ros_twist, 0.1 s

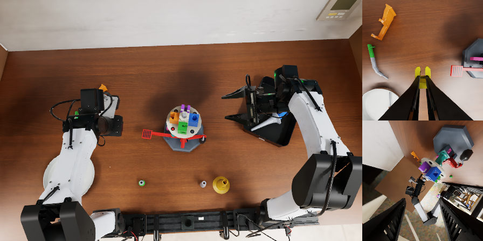R 330 -128 236, 12 92 -38, -76 -17 -63, 64. L 326 250 132, 35 -5 -93, -11 -99 1, 12. Camera 30 31 903, 37 -2 -93, -5 -100 0

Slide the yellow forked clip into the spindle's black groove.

right_twist: {linear: {x: 0.000, y: 0.000, z: 0.000}, angular: {x: 0.00, y: 0.00, z: 0.00}}
right_gripper: {position: 0.064}
left_twist: {linear: {x: -0.035, y: -0.171, z: 0.116}, angular: {x: -0.11, y: -0.10, z: -1.12}}
left_gripper: {position: 0.000}
